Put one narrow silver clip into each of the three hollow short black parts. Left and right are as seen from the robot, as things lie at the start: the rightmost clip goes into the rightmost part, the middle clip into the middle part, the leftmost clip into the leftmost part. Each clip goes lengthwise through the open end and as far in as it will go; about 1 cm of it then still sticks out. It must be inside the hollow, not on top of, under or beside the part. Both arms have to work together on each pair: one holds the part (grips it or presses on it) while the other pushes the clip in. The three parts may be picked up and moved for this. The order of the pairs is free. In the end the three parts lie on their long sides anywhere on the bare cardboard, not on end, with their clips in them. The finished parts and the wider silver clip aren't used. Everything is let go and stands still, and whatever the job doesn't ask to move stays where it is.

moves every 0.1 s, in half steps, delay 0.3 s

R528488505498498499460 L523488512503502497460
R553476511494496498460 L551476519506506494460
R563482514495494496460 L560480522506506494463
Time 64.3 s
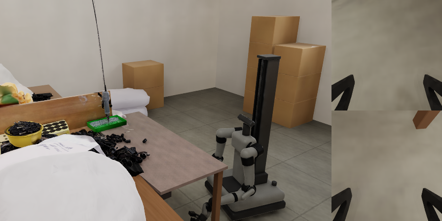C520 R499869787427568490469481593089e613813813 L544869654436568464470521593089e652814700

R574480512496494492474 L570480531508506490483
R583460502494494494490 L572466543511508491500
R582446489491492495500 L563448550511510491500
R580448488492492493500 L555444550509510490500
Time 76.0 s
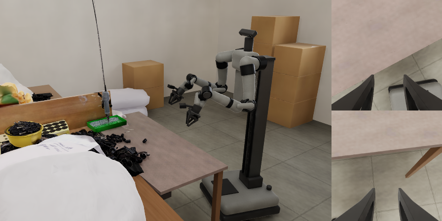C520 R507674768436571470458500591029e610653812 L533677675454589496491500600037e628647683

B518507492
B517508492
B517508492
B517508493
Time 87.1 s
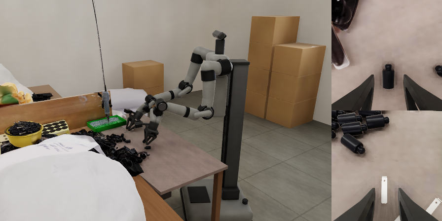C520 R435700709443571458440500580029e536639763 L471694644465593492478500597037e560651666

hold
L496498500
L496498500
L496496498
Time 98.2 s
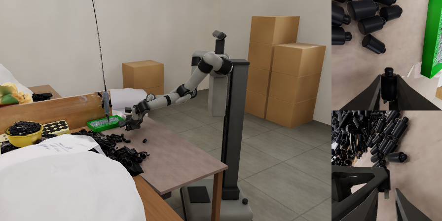C520 R442690695450553431491576565022e544645747 L436692692452575545456435562019e529628692

L500498504
R516494505 L496498500
R529492511 L490500497
R519492517510502503506 L502500462488504501490
R505498520522506505506 L514498423472508503490
R497500524522506505500 L518502419472508501490
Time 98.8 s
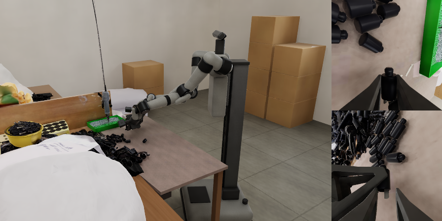C520 R442690697449553432491575566023e545646747 L436692694453574547457434561019e529628692

R493498526522506505500 L524510425474508499490
R492504532528508503500 L526510419470512499490
R495500526522506503500 L522508423472508499490
R495498526522506505500e509498480 L522508419472508499490
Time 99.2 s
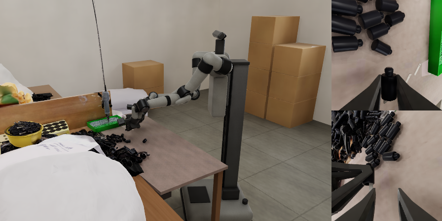C520 R443688700445559440491567574028e548648747 L438691686455579541462441571019e531630689

R493502530526508505500e509498474 L524508419468512500490
R497498516518506503500 L522506423472510501490
R495496516520504505500 L524512419472510499490
R493500530526506505500 L526512417470512499490
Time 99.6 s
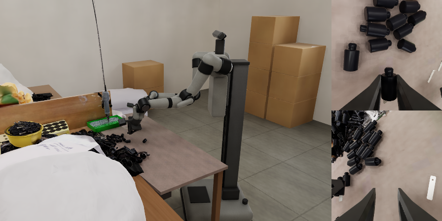C520 R441689707440566455493552585028e549648745 L442692676459586531469455583019e534634683

R493500526522506505500e507494478 L522508425474510501490
R495506528524506505500e509494472 L524512421472510501490
R495506522522508505500 L524514421468512500490
R497506520520506503500 L518512427472508501490
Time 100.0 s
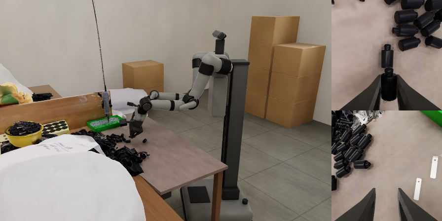C520 R441689709438570465494541591028e550648743 L446693665461590521476468592019e538638676

R499516512522506503500 L515522429470510501490
R499524512528508505500e505492476 L515532431466516502490
R502520508522506503500e505490472 L515528443474512501490
R504522498520506503500 L512520459486502499490
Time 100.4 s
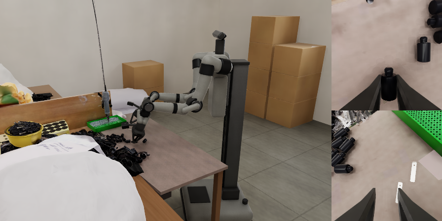C520 R439691715433572482498523597028e550647740 L451697652463593507484486598019e543640667

R502530500528508505500 L499510480494500502490
R506524498520504501500 L495500488496502504517e503492486
R502506500506500498500e501492488 L497498488496502502517e503492486
R494490504e501494488 L499496486496500502515
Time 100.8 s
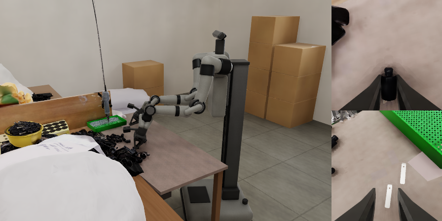C520 R438695717429571498503505600028e551646736 L453702645464593498490498599019e546641662

R498492500 L497494482
R504504504 L497494484
R504504506 L495492486
R502502504 L497494486
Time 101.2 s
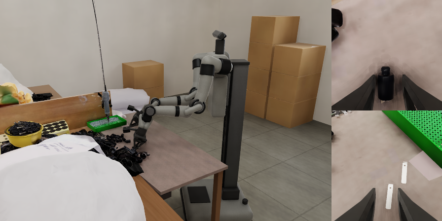C520 R438696716429570503503499600028e550645734 L453703647463593500491497600034e546641661

L498474490
L500452496
L511446523500510500521
L522454545500520500521
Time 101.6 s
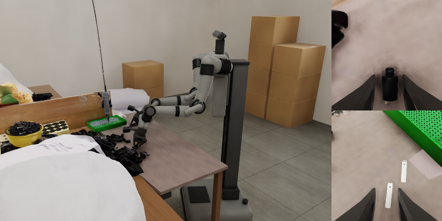C520 R438697716429570503504499600028e550645734 L453702645463593498491498600034e547641661

Re507494484 L526476541502518498512
Re507494482 L534496550502516496500
R500496496 L537496556502518496500
R498494496 L531496560502518496500e523506485
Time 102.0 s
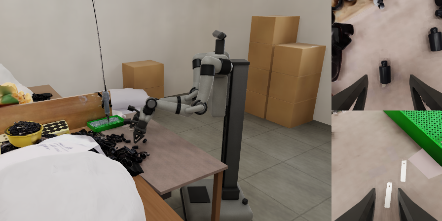C520 R439697717429571503503499600028e551645734 L454691649460592498498501600053e549642658

R498494500 L528502545502516498500
R498496500 L524504531498512498500
R498494500 L522508533500512498500
L519506531502510498500
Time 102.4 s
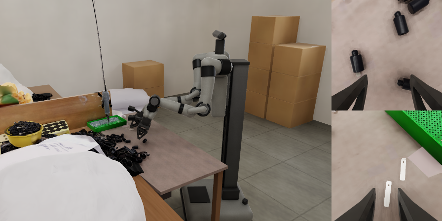C520 R439698717430571503504499600028e551644732 L460690659462592504510500599054e554644656

L517504521502508498500
L511504517
R502504500 L509508514
R506510502e508498490 L509512510e506496490
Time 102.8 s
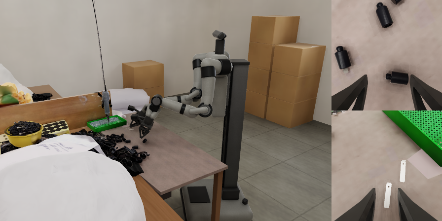C520 R439697717429571503504499600028e551644732 L463691664462592506517501599054e557644655

R508514502e510500492 L511514511e509496488
R510516504 L510514502
R506512504 L508514500
R506512502 L508512502
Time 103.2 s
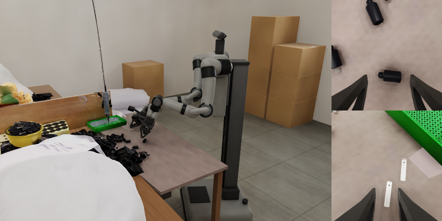C520 R439698716429571503503499600028e552644731 L464693667463592508519499598054e558644654

R506510502 L506506502
R504508502
R504506500
R504506500
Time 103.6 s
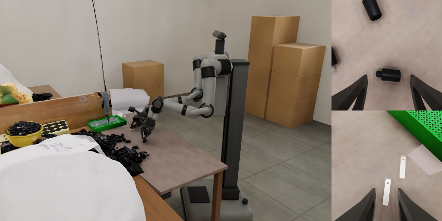C520 R440699717429570503504499600028e552645731 L465695667463593508519499598054e559645653

R504506500
R504504500
hold
hold
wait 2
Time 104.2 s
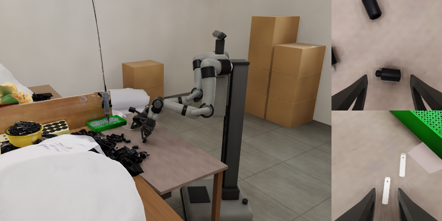C520 R440700717429571503504499600028e553645731 L466695667463593508519499598054e559645653

L502508498
L504520496
L506526496
L504524500
L500516500
L500514500
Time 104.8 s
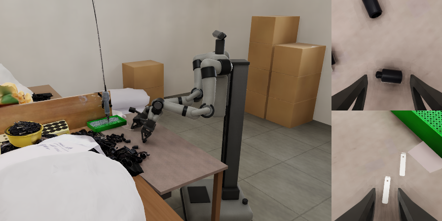C520 R440700717429571503504499600028e553645731 L466697667463592508519499598054e560645653

L500512500
L502510502
L500502502500502500473
L500498502500502500473
